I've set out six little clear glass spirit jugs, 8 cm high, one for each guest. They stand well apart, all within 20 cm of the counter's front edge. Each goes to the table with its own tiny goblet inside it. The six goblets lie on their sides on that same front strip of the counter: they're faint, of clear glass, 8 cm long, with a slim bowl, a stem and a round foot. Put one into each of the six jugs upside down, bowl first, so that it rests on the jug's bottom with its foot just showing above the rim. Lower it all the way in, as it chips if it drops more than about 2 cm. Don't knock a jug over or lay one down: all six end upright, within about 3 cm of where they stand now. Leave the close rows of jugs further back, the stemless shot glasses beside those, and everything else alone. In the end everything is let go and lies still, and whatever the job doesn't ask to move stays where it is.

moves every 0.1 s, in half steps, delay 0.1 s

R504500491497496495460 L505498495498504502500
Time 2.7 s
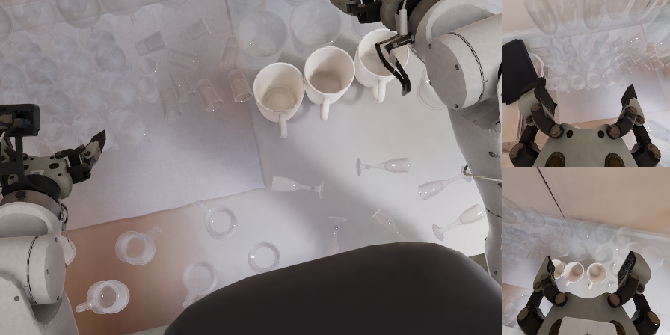C579 R533677354463560571590505542121e590687255 L427700306496562578599494510121e445696182

R509500479496492489460 L509498490493508505500
R519498459491484475460 L517492479486520509500
R526500438487474466460e617420527 L527486473481530512500
R536498430486468462471e656376527 L529482470478534514460
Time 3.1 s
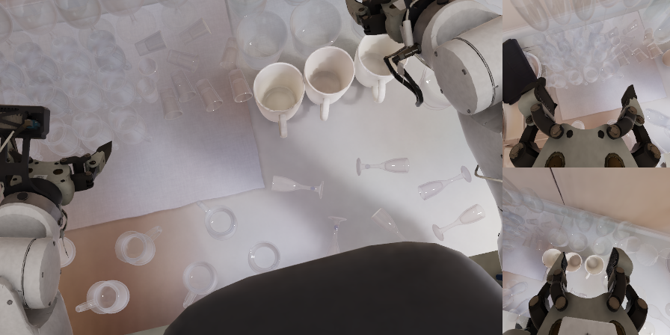C579 R534678346463568563586499552069e597682256 L431700302502569572600498499121e441695183

R559504429486466454486 L532482466478538514460
R557528429485464458500 L532480466481540512460e406472518
R552554426482462461500e570424479 L530482466481540512460e351438507
R547590420479460465500e559444466 L527486463481544512471
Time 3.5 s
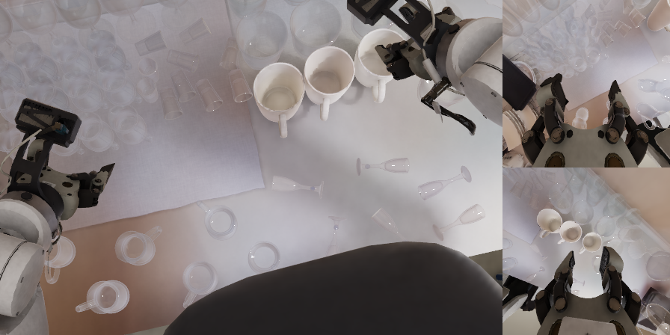C579 R542684329469584544565486574048e620662258 L440697295515580558596503471070e427690186

R546608422481458467500 L527486461483546511486
R544624416476456472500 L527486463486544507500e406424516
R540628413473454475500 L527488463487544505500e420426517
R539626421472456477500e519484482 L525488463487544503500
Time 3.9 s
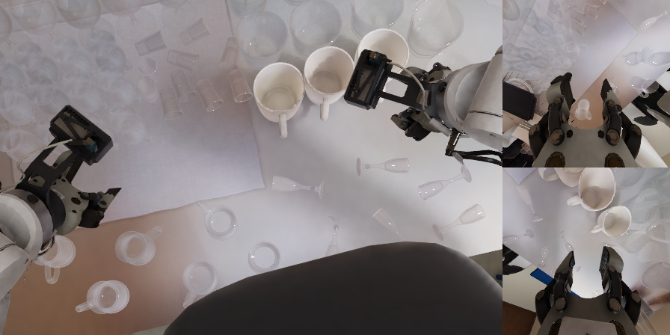C579 R550706311478595521533487593048e629655251 L448695286529587541580501441049e404676189

R535626428471456481500e505494495 L528486465490546500500
R527600455478464487500 L523488472494536499500e462452512
R514580474482472490500 L515492479497528497500e466452507
R501546488489484495500 L507496487496516499500
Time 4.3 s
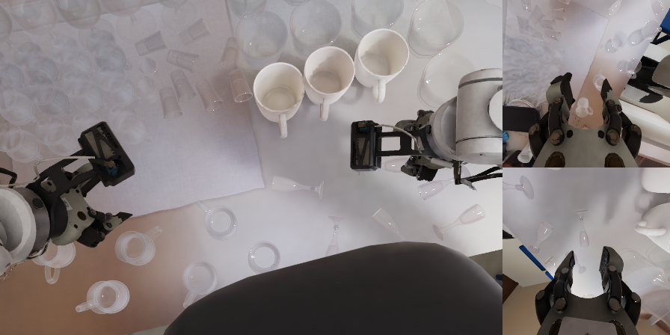C579 R557729298487599499503501600048e630655250 L455692278540588525559496419049e395666192

R497522495494494499500e495494513 L499500496
R498506500e500488510 Le486476499
R503500503 Le486478499
hold
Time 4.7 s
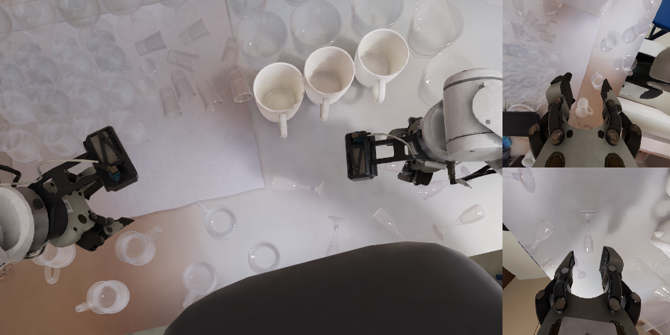C579 R557733296488599495497505600048e628656252 L456692277541588522556495417049e392662192

hold
hold
hold
hold
hold
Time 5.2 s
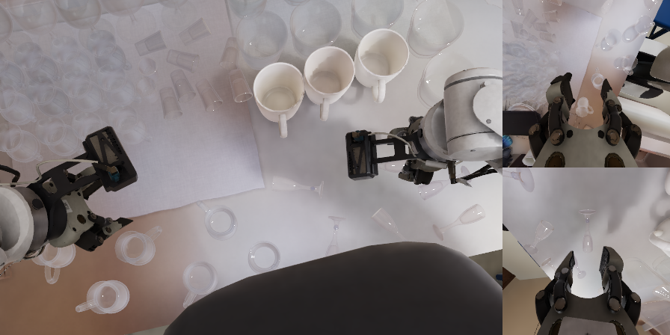C579 R557733296488599495498505600048e628656252 L456692277541588522556495417049e392661192

hold
hold
R502510500
R504518501
R507538497 Le482468498
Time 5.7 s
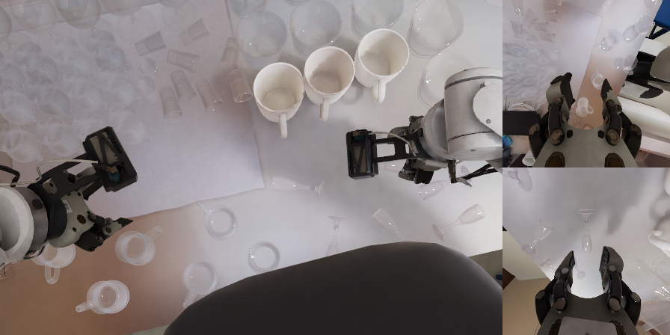C579 R558734297488599495498505600048e628656252 L456692277541588522556495417049e391661192

R505552497 Le478456499
R503544495 L496500499
R499530494e497500505
R497516495500498500460e499494506 L504498501501502496500e484464498
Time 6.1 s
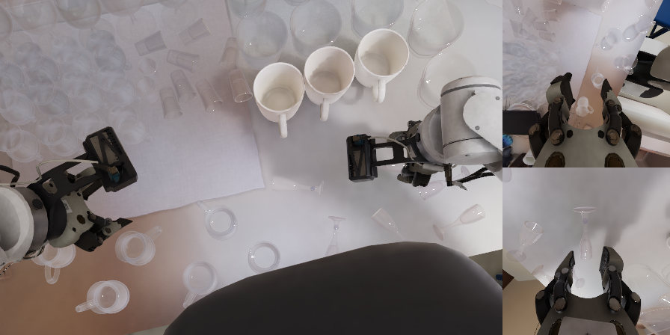C579 R559742297488599495498505600048e627658251 L456692276541589522555495417049e389656192

R500504500500498498460 L504500501e480456498
R500494502500500500465 L510504500502506492500
R500492502500500500477 L529500500504510482500
R496466499502500502477 L539500499506510475500
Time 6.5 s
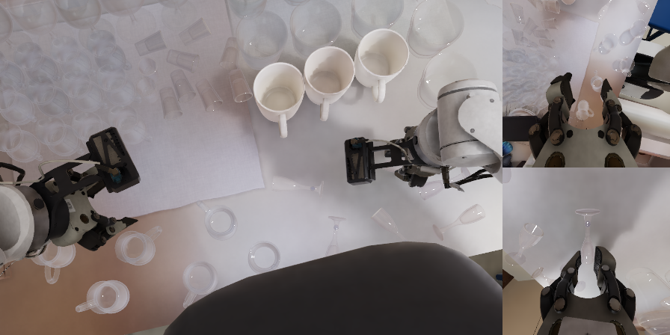C579 R559743296488599494497505600023e627657252 L458692277546586522552494415049e388653192

R492440498501500504477 L549498501509512469500
R462430494498496516490 L549502499509514469500
R434432485496494526490 L551502499508514467500
R396440472495490542490 L551500499508512467500
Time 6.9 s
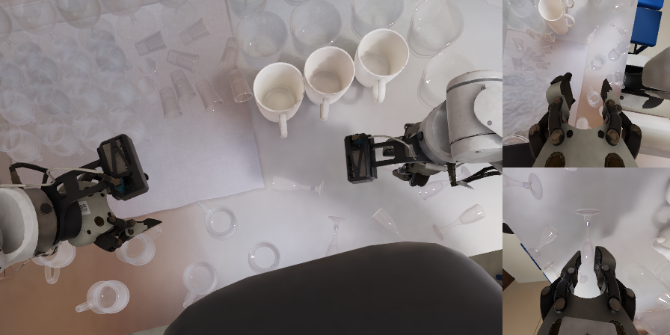C579 R553732294480598492495508600023e629654252 L468691276565573522541491409049e390658190

R373448463494488552490e497502503 L551498499509510467500
R367454453492488555490 L551498499511510468500
R364454451492488555490 L551498499511512468500e519528498
R365454453492490555490 L551498499511510468500e520526501
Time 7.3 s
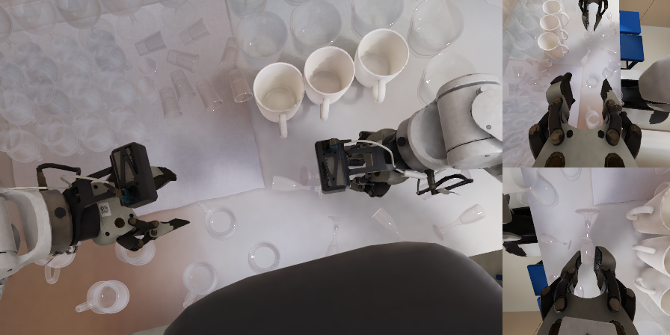C579 R526720286446583485485508598023e628655252 L478689277581554521531491405049e395666188

R365454451493490556490 L550500495509510467500
R394466460494492544490 L543500493508510473500
R421474468495494532490 L529498498506506481500
R456486484498498518490 L517494498503502488500e488486508
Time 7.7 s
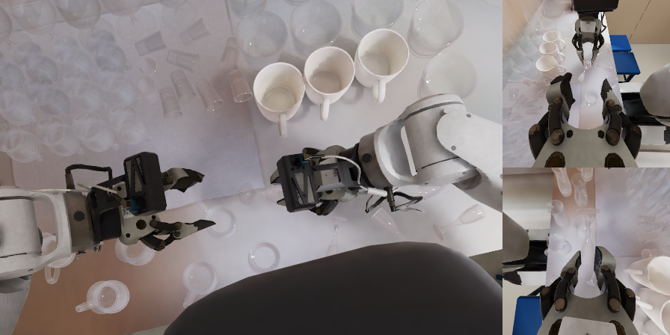C579 R501710278422559478476505597023e623663253 L486689277591536520524494403049e401674188

R481494492498500508490 L510498494499502494500e475472509
R494498499 L501500494
R496498499 L501500496
L501498496
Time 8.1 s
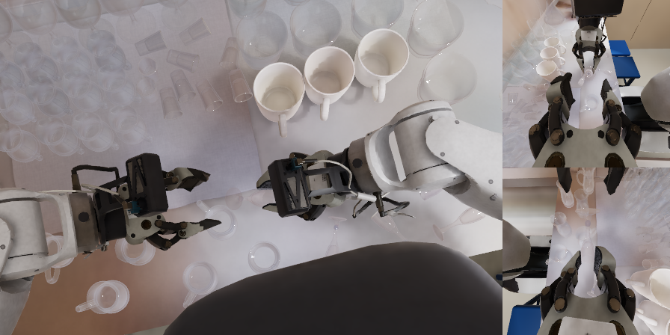C579 R498709276419554477476505597023e621666253 L488689277592533520523494403049e400672188

L501498496
hold
hold
hold
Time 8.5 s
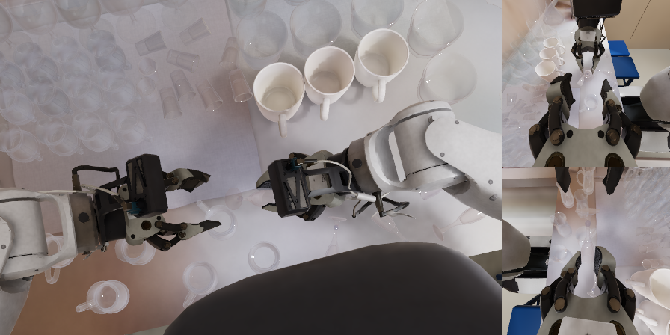C579 R498709276419554477476505597023e621666253 L488688276593533519523493403049e399672189

hold
hold
L508502502
L514504503500502502500
L530510505e494492527
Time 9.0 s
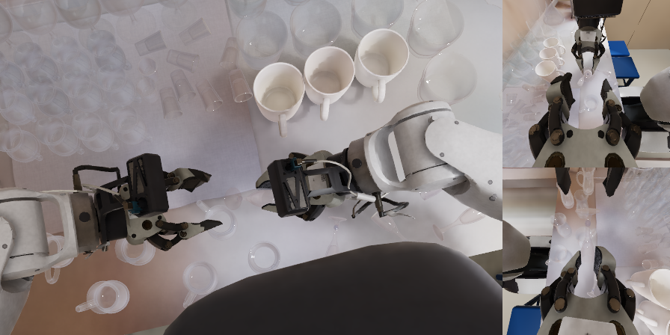C579 R497709276419554477476505597023e621666253 L489689276592533519522493403049e399671189

L543512510499502504500e496494536
L534514504499504506500
L526506502
L512504503500502500460
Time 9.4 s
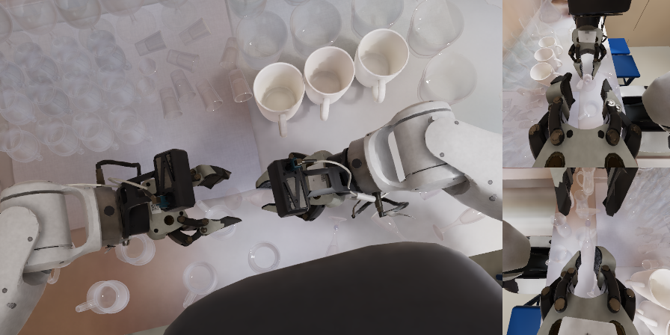C579 R497709276419554477476505597023e621666253 L495691278592535518521493403049e399671194

R500498500 L504500499500502500460e484478515
R500500500 L502498500500500500464e478472514
L500500498500502500470
R500500500500498500525e503490507 L502500498500502500470
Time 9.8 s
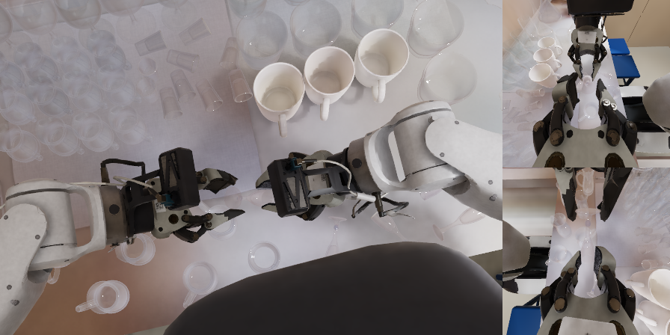C579 R497709276419554477476505597023e621666253 L496691278592535517521493402030e397668196

R500500500500500500525e502488509 L502500498500500500470
R515496505502498498520 L484498496497496503490e475466501
R527496506507496497505 L465498492494496509490e464448496
R537496517526486494500 L420496484489490522490
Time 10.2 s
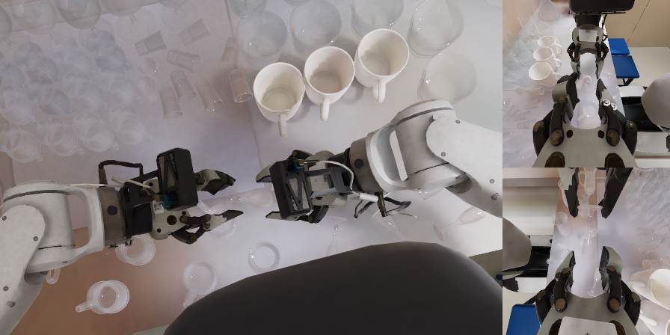C579 R499708276420554476474504597047e622664253 L494691277591537518522492403030e394664195

R543500518541472491500 L388492479485484529490
R526510520558456487500 L362492475484478533490
R510522519572442481500 L354494473484474535490
R495520511569432483500e470466561 L349502470483472537490
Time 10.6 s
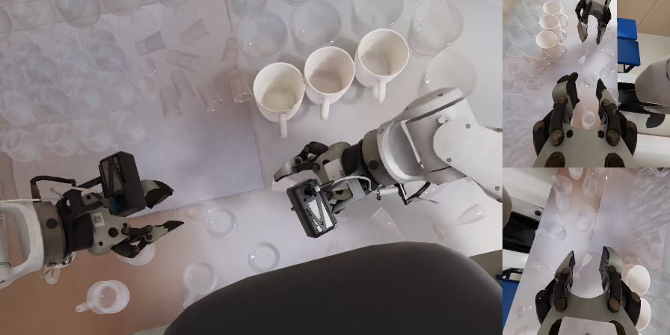C579 R508713279432570479449475582047e623660255 L471691273579556523537487408030e385644186

R492518508564428482500e470428579 L349504470484470535490
R505526515563422475500 L347510467486468534490
R504524517557418474500 L349514468489466532490
R503528515551412473500e435414580 L376516470490472526490
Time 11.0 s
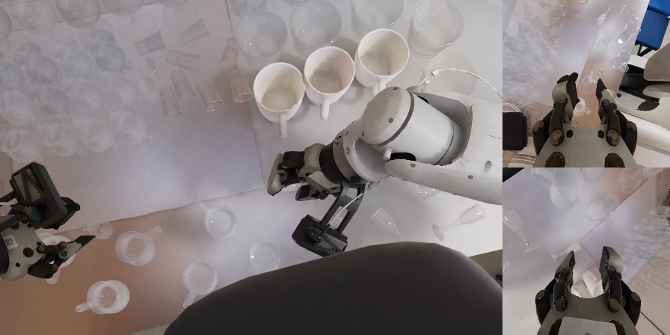C579 R509720282453587485413458527047e615651268 L441692268557576532559490420030e384617175

R503528515547408472500e421398578 L401514476493478521490
R510526519542408469500 L440508486497486512490
R510526519536408467500 L471504493499492506490
R508528518528406467500 L490502498
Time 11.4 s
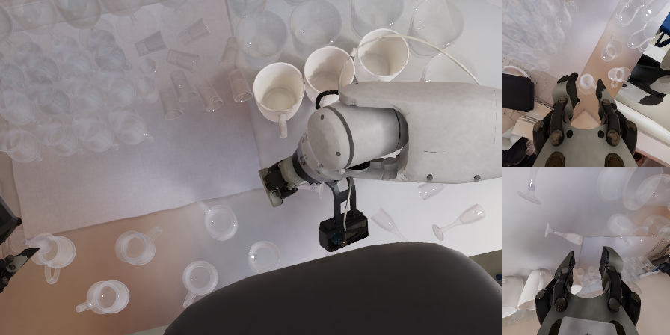C579 R511726286478597492414477454047e600635281 L424695265542584535570495429030e387605170

R510528519522404466500 L497500497
R512526521516410467500 L496500499
R512524521512418466500e376434505 L496500501
R512518519508442475500e398440497
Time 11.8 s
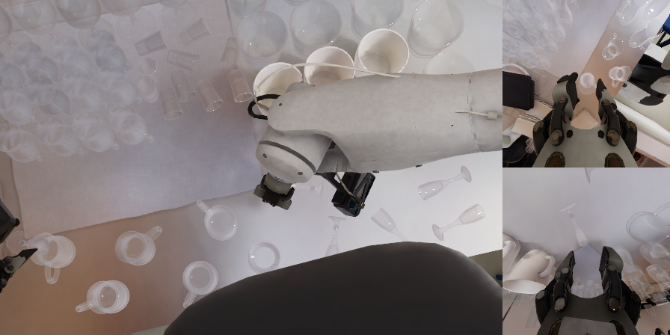C579 R511731289502600498461499408047e579624287 L423695265542584535571495429030e387604170

R513508523506464481500
R512502519505484489500
R511500515503496495500e488486497
R514498511
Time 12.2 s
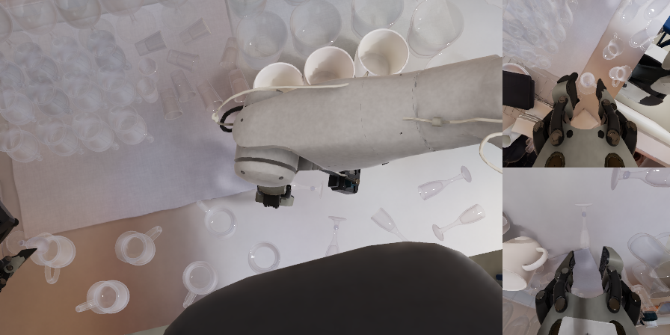C579 R511733291511599502484504401047e566618287 L423695265541584535571495430030e387604170

R513498513
R511498513
R512498511
R508498508
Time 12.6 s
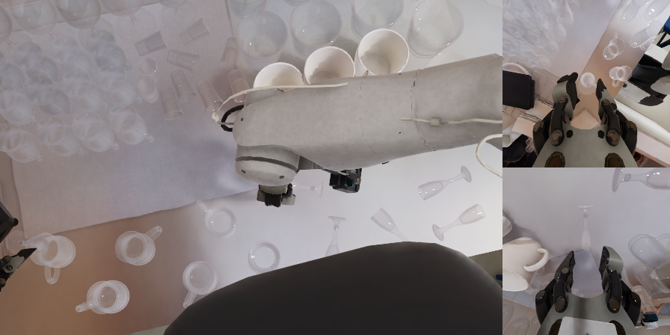C579 R512733292512599502484504401047e565617287 L423695265541584536571495430030e387604170

R507498506
R505500503
hold
hold
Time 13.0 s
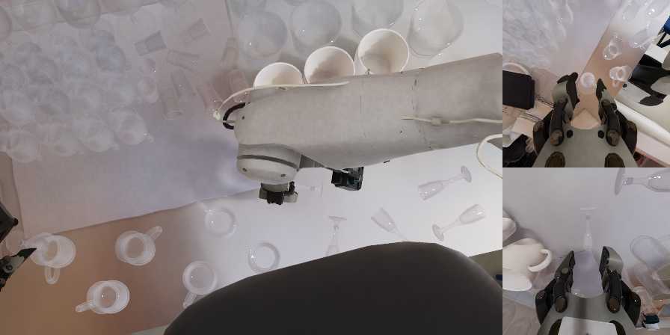C579 R513733293512599503484505401047e565617286 L423695265541584536571495430030e387604170

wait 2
R500508500 L500504498
R498518500 L500508498498500502490
R499540496e468504497 L500518498497500503490
R497554493e458508495 L504526501
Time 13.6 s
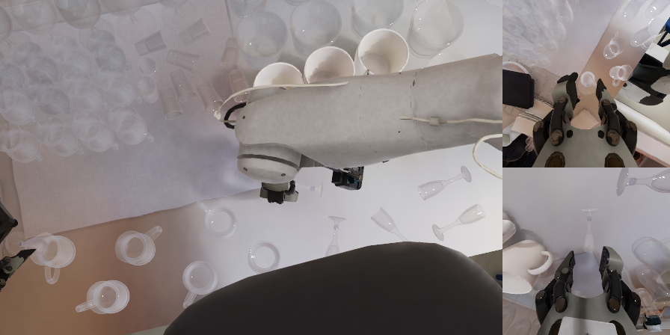C579 R513736293512599503483505402047e564618287 L423696265540584535571495430030e387605170

R502544498 L503532497
R498530498 L503536497
R497516497500500502460 L503538497
R497508497500500502460e477484493 L505538497
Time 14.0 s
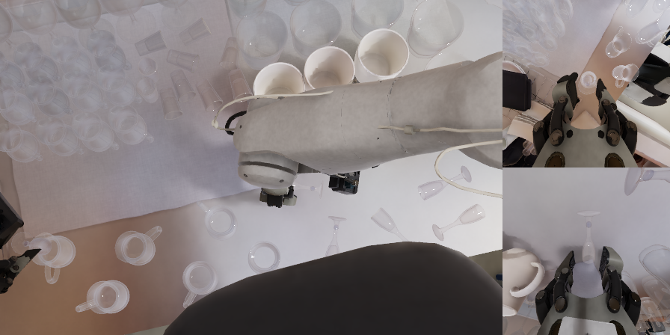C579 R513743293513599503483505402041e559619286 L422702265540585535571496430030e386609172

R498500498500500500465e473476492 L505538497
R500492502502498498477 L505536497
R498466500500502502477 L503536497
R497444497499506504477 L503538497
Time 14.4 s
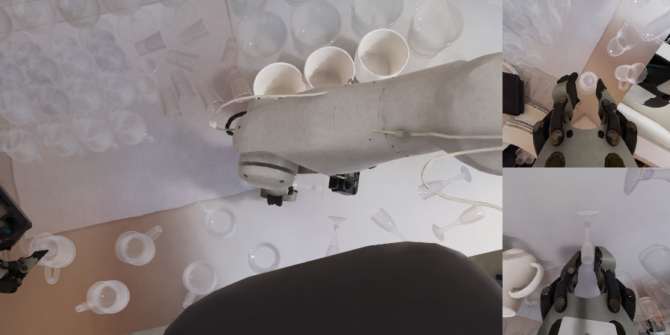C579 R513742292513599503483505402023e558616285 L423709265540585535571496430030e384613173

R492438498495528515490 L503536497
R489444493488548526490e575470503 L505532497
R488458491476572534490e603498505 L505524497
R486468491467590538490 L505516497
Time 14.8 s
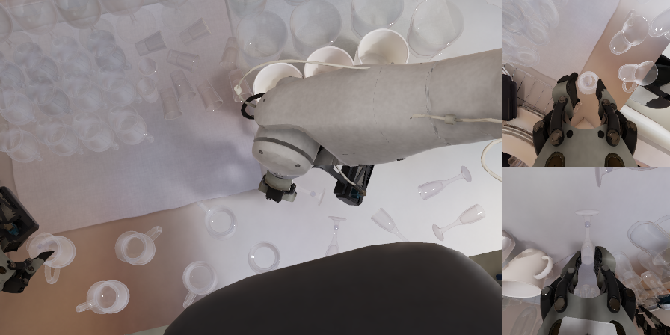C579 R512731290500600493457494410023e569611285 L422715265540585535571496430030e384618175

R488474489455594535490 L503508497500500502519
R491476486445592533490 L502506498500500502519
R490476490440590529490 L503496495498502500516
R492476488437586527490 L503488497
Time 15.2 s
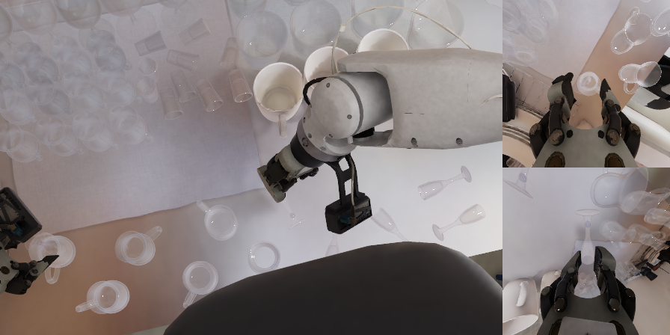C579 R507725284464589472418455464023e592619284 L423716265539585535572496430046e383618175

R490476491433580524490 L506460499
R492478488430574521490 L512434503500504498500
R494480490433570507490 L541434511504514491500
R494482488435566496490 L570446518506520483500
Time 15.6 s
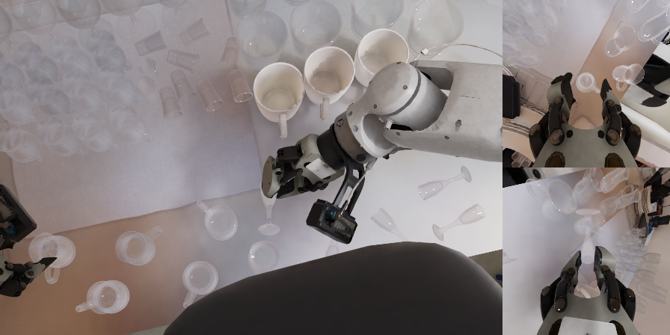C579 R502718280432564464427444539023e608631278 L425708264542584534570494429048e384615174

R489476485439562488490 L611458525511528472500
R491478484440560482490e538520470 L637464531514534464500
R491476484444554485490e533516473 L648468534517534461500
R493476484447550488490 L648466536521532460500
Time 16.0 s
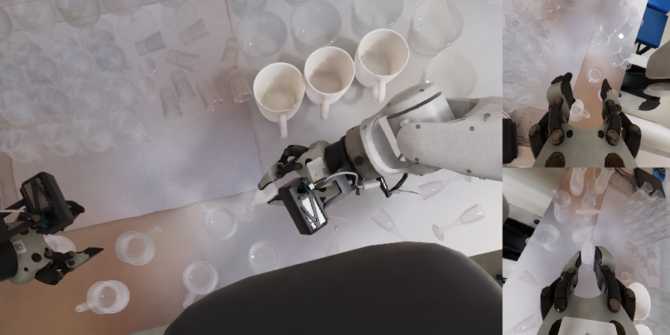C579 R499713278422556472454480587023e616635273 L448699268565570528551486415048e383627178

R496484489465534490490 L646466533524530458500
R496488489479520495490 L644466533524528458500
R497494497490510498490 L623472526520520466500
L602478521517516471500e540590540
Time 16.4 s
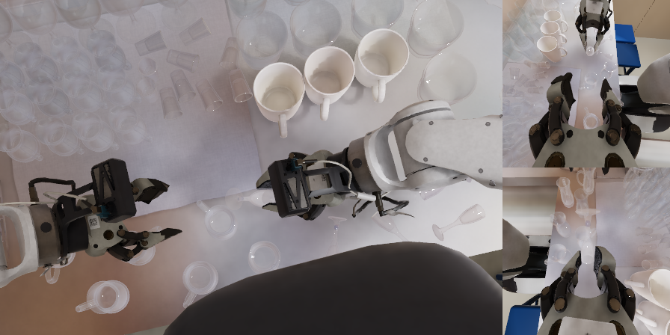C579 R498709276419554477475505597023e619635270 L477691274587544522529490405048e386649188

L559488511510510482500e527552527
L527494506504504491500
L508500502
L504500499
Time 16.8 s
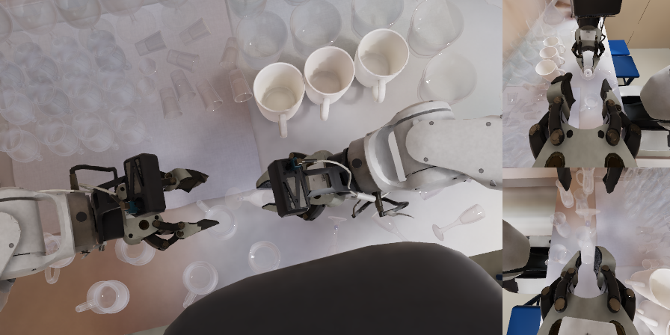C579 R498709276419554477476505597023e619635270 L487689276592533519522494403048e391659193

hold
hold
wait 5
L508502502
L516506504498500502500
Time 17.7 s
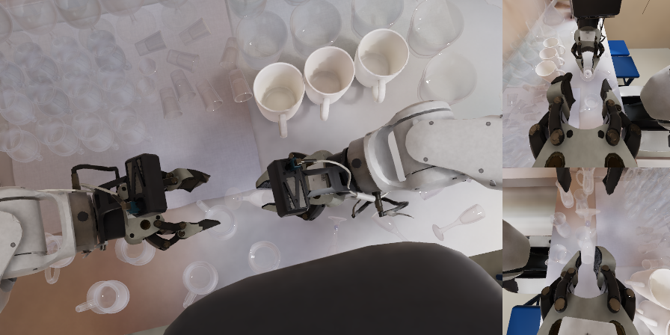C579 R497709276419554477476505597023e619635270 L488689276593533519522494403048e391660194

L529510507497500503500
L539510511499500506500
L535508510e506502530
L525502506500502502500e501496525
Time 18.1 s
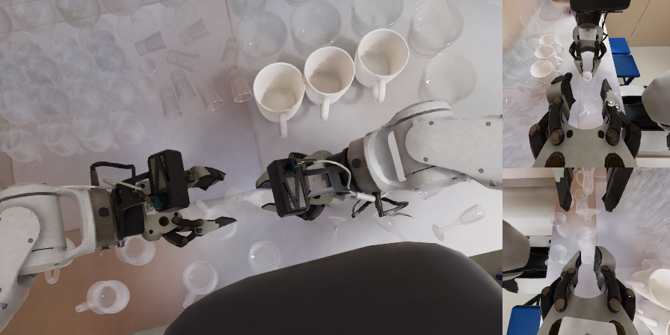C579 R497709276419554477476505597023e619635270 L494691278592536518522493403048e393663197

R500498500 L509502504502502502460
L503498503502500500460
L500498502500500500465
L500498502500500500470
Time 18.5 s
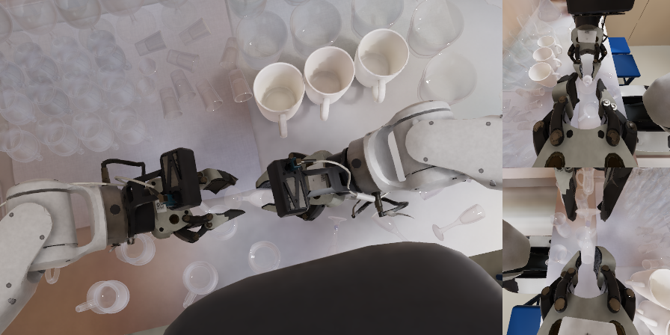C579 R497709276419554477476505597023e619635270 L496692278592536518521493403030e393662200

R500500500500500500526 L500498502500500500470e492486508
R500500500500500500526 L500498502500500500470e492482508
R514496501502498500521 L484496490499500506490
R528494504504496499500 L469496481498498510490
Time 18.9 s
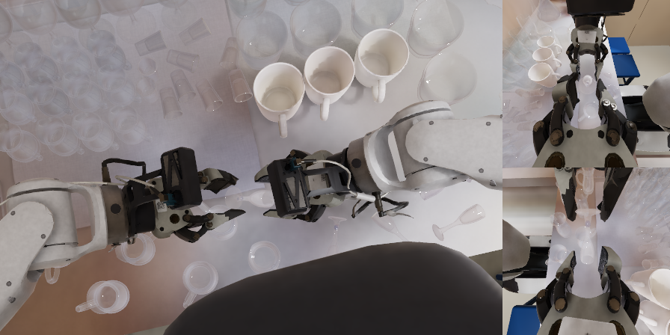C579 R498709276419555477475505597045e620635269 L496692277591537517521493403030e392659199

R555500508522486493500 L433492460495496523490
R574506507538474486500 L403490441491494533490
R575516503551458481500 L383490430491492539490
R570528499563444475500 L376496423490492543490
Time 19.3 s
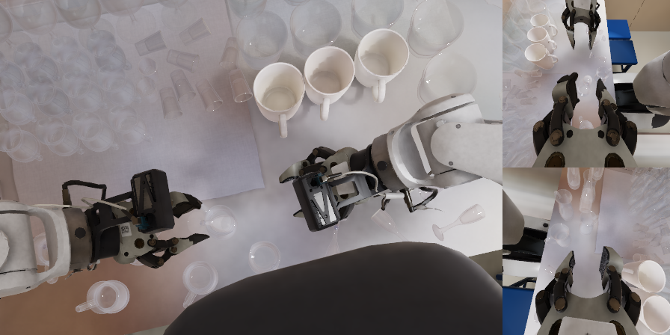C579 R510711277428565477459487590047e625632265 L481691268583554517525491404030e385644190

R565532494561436475500 L373504420490492543490
R563532492557432474500 L371508419490490543490
R563534492549426472500 L390512432492490537490
R562534487544422471500 L412514443493492529490
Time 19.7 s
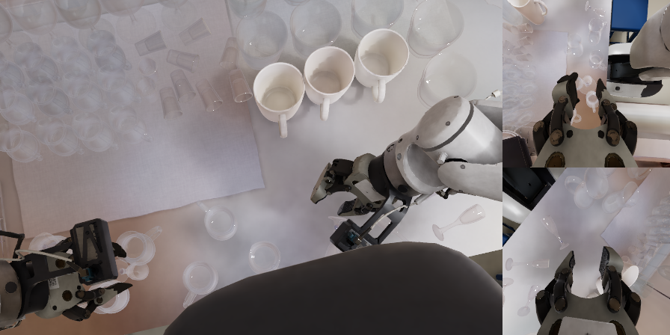C579 R527720277454587482418466547047e626629263 L456693252561577516533494406030e384618174

R562534489538418470500 L451510464495494515490
R565534486530416468500 L475504482496496507490
R566534490524414466500 L494500492
R566534488518412465500 L497500497e504484501
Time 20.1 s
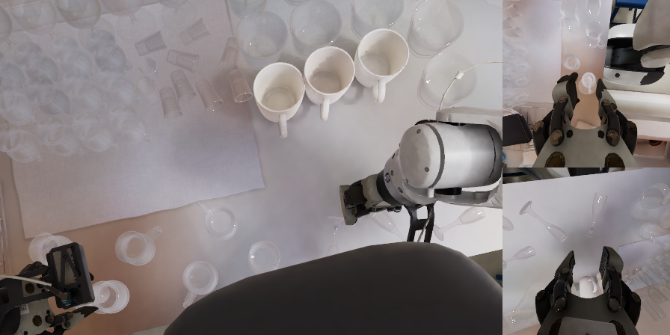C579 R542727277484598488403482482047e620622268 L447695246552584515535495406030e387607168

R559530491511422468500 Le503484503
R551526491504434472500
R533516497502460482500
R518508500500482490500 L497498503
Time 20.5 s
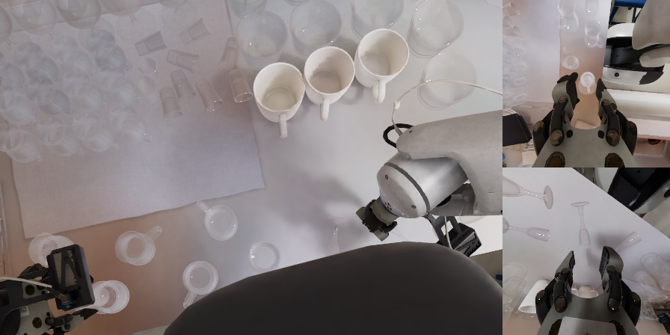C579 R554732276508599494424503435047e608613276 L447696245552584514535494407030e387605169

R508504500499494496500
R506504499
R504502499
R504502499
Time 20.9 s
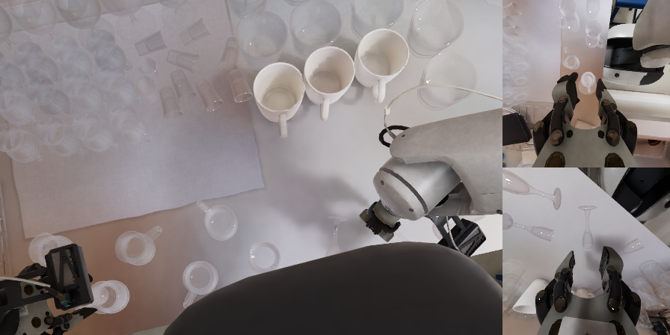C579 R555733277512599495428505431047e605612277 L447695246552584515536495407030e388605168

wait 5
R500510500 L502504498
R498518498 L502508498499500504490
R498536498 L505518497499500506490
R498552498 L509524496
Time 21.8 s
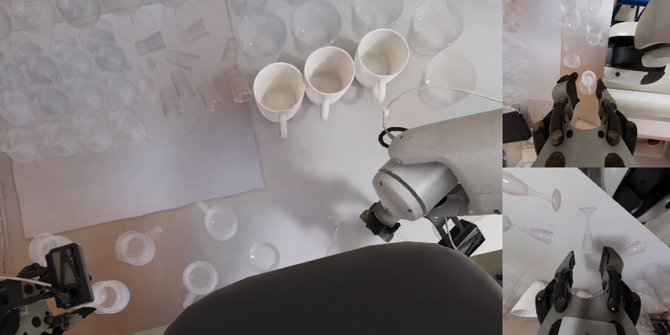C579 R556736277512599495428505431047e604613278 L446697246550585516537496407030e387606169

R501544496 L507530495
R501530494 L505534495
R498516498500498500460 L503534497
R498506500500498500460 L505534497
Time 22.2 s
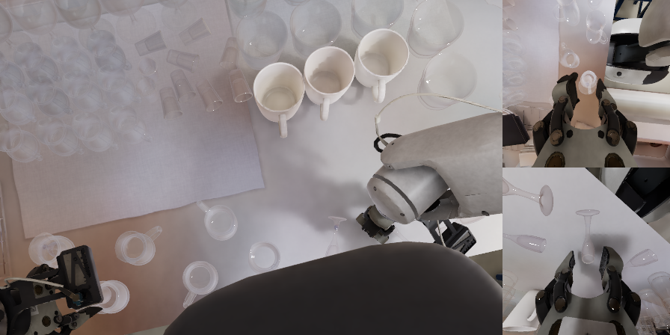C579 R556743276512599494428505431041e602618280 L447703246549586516537496407030e386609171

R498498500500500500465 L504536499
R500494500500500500477 L505536497
R496466499502502502477 L503534497
R496442501501506504477 L503534497
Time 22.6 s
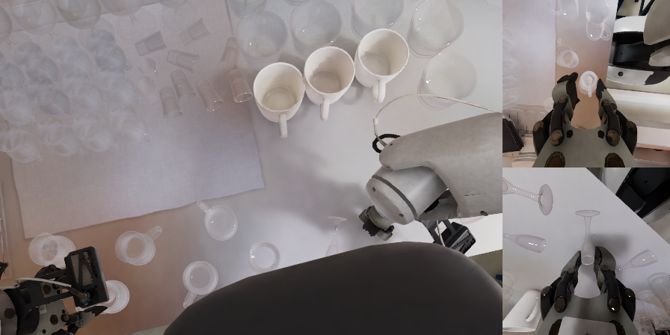C579 R556742276512599494428505431023e602617280 L447710246549586516537496407030e384614173

R477436503499528512490e537468472 L503532497
R459442507500546518490e550490468 L505530497
R438454511496566528490 L505522497
R424464509488584534490 L505514497
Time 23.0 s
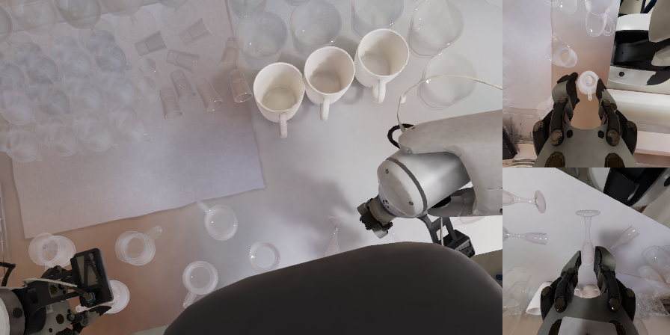C579 R550731275501600491413497451023e610614275 L447716246549586516537496407030e384618174

R423470507480590534490 L502508498500500500519
R424470507474588533490 L502504498500500500519
R424472507464586531490e527542480 L504494499500500500516
R426472508458582530490e515530487 L505486497
